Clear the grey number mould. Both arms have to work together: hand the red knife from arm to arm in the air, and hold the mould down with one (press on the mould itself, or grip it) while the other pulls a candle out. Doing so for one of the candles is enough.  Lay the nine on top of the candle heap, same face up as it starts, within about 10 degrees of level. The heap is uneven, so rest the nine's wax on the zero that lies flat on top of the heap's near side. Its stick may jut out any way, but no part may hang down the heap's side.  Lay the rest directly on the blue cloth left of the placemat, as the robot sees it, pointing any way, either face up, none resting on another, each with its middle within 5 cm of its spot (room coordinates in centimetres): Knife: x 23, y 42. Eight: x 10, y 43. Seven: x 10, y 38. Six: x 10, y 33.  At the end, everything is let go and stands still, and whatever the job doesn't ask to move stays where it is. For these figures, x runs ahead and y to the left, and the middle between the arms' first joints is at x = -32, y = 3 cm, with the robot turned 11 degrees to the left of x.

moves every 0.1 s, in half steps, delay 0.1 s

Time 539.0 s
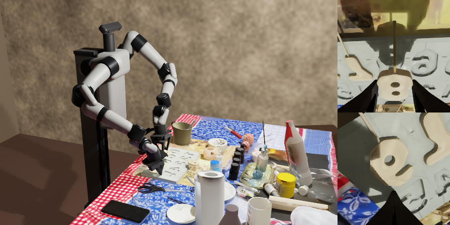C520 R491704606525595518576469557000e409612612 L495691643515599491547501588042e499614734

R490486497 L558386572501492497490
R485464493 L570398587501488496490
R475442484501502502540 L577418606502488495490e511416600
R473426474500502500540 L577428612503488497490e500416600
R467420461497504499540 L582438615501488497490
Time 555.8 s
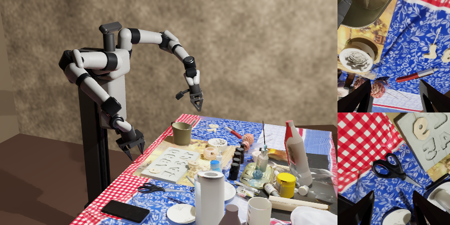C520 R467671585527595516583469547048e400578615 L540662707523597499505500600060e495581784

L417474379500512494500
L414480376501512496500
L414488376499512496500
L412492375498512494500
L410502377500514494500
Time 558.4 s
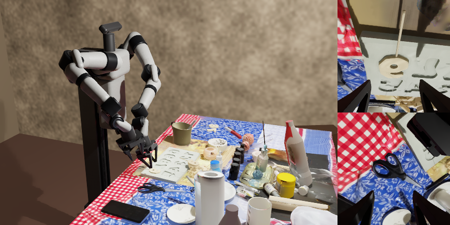C520 R467671585527595516583469547048e400578615 L483698615535593489530499595060e477612702

L497532497e490536502
L498514494e498526505
L497510503
L500504506
L501502504
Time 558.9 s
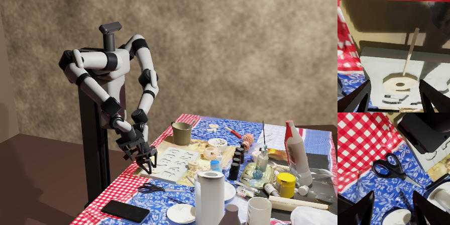C520 R467671585527595516583469547048e400578615 L482703613534593487532501595060e474618702

L504502505
L503502503
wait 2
L501502504
L503502508
L505502509500500500460
L503504508503500501460
L501506504501500502460
L500502500501500502460
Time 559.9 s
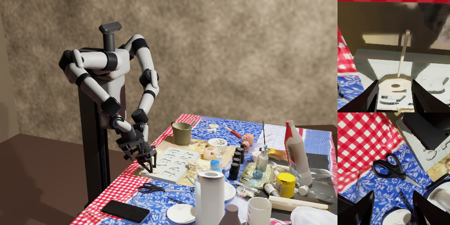C520 R467671585527595516583469547048e400578615 L482704614535593488532500595040e475618702

L500502500500500500461
L503502501500500500461e504508505
L507494502
L511490507
L510482509
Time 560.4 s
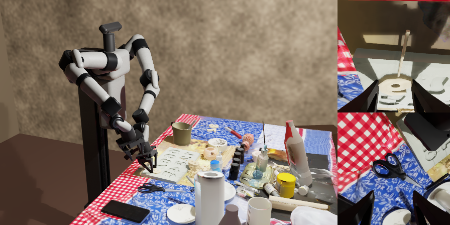C520 R467671585527595516583469547048e400578615 L483703614534593488532500595040e476618704

L512474509
L515450522
L516430537e562482552
L531408561499496498490e577468576
L551402586499490496490
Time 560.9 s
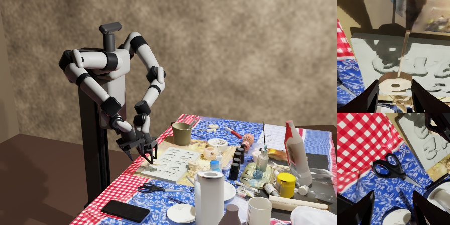C520 R467671585527595516583469547048e400578615 L483692621532594489533500594040e486614712

L568408605501488496490
L574414609501488496490
L578424614501488497490e546416609
L579428616501488497490e532410612
L584432614498490494490
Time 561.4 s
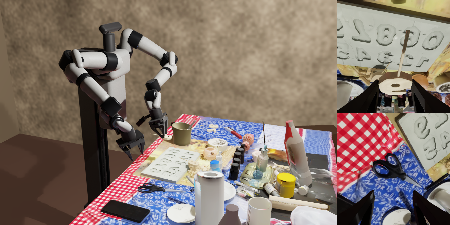C520 R467671585527595516583469547048e400578615 L497672647533594493525499597040e501600737

L582440615497490497490
L582454619499490498490
L585460622499490498490
L585472620499492498490
L586480620499490496490
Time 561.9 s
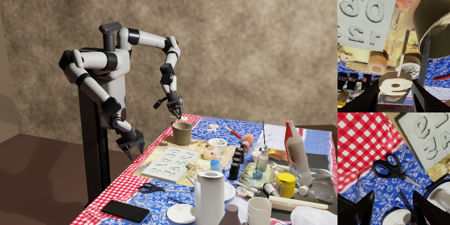C520 R467671585527595516583469547048e400578615 L518661677534594495516499599040e501585766

L586498620499490498490
L585510616499492498490
L585536609499490498490
L589558610499488498490
L572590591500492500490
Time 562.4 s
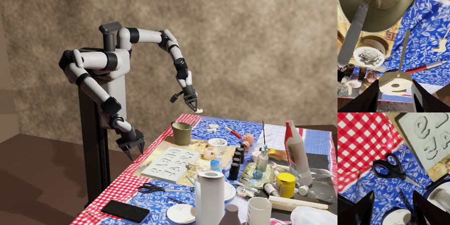C520 R467671585527595516583469547048e400578615 L539664706536593497508500600040e494580784

L560610576500494500490
L543628553
L529640534
L514624510
L507604502
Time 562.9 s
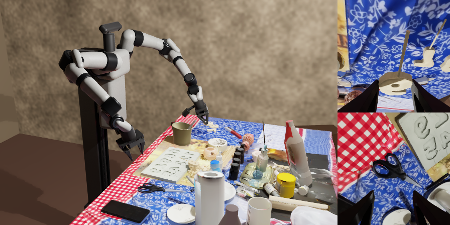C520 R467671585527595516583469547048e400578615 L555692724537593499503500600040e496592786

L505568496
L504544494
L505518490
L504502488
L500500489
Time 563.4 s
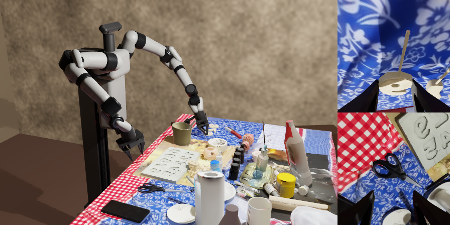C520 R467671585527595516583469547048e400578615 L555706726535594500504499600040e498602782

L501500491
L501500491
L501500491
L500500494
L501500496
hold
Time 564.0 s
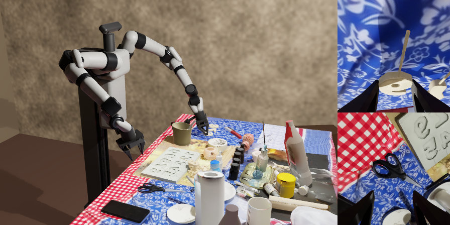C520 R467671585527595516583469547048e400578615 L555706725535594499504499600040e498602782

hold
hold
hold
L500500500500500500520
L500500500500500500520
L500500500500500500518
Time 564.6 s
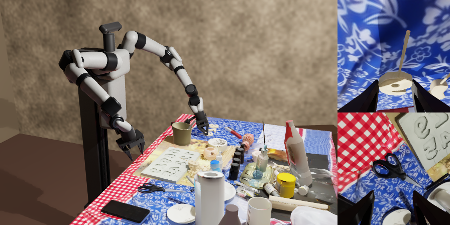C520 R467671585527595516583469547048e400578615 L555706724535594499505500600048e498602782

hold
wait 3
L503488503
L506478504
L509454507
L510436511
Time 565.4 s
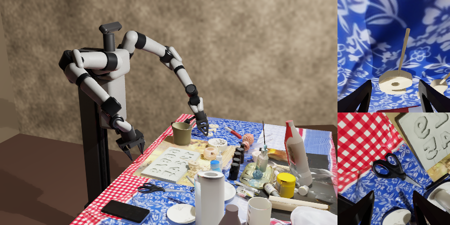C520 R467671585527595516583469547048e400578615 L555705724535594498505500600058e498601782

L504412518
L492404524
L479404531
L472412540
L472426540
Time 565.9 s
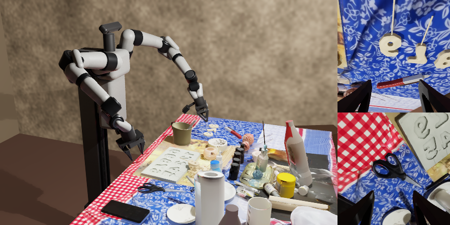C520 R467671585527595516583469547048e400578615 L553684728535593497505501600058e493588789

L476434534
L486462520
L493486509
L496500506
L495500504
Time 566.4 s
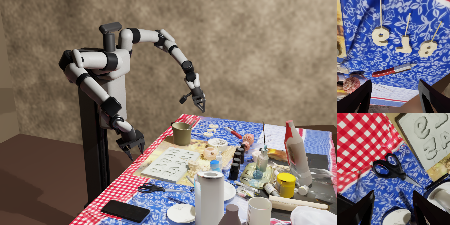C520 R467671585527595516583469547048e400578615 L551673733536593498504501600058e487579795

L495500504
L494500502
hold
hold
hold
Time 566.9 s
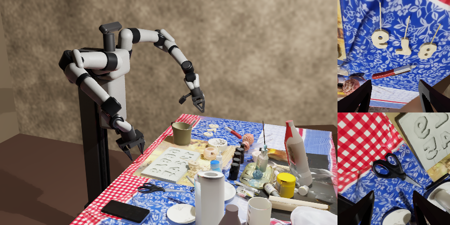C520 R467671585527595516583469547048e400578615 L550674733535593498504500600058e487579795

hold
hold
hold
hold
hold
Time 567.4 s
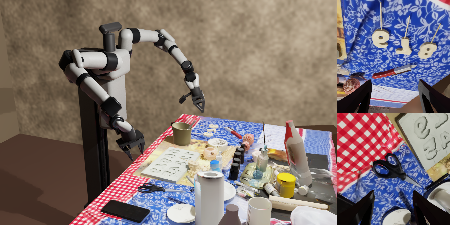C520 R467671585527595516583469547048e400578615 L550673733536593498504500600058e487579795

hold
hold
hold
hold
hold
